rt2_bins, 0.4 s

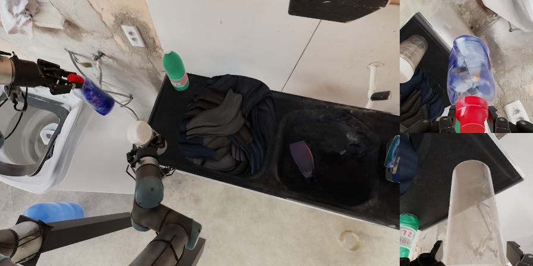R 516 -76 201, 57 54 -62, -70 71 -3, 87. L 619 137 407, 44 -31 -84, 60 80 2, 46. Camera 389 -446 960, 26 20 -94, 28 -95 -13

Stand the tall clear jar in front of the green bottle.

0 130 130 126 128 128 128 0 128 128 128 128 128 128 240
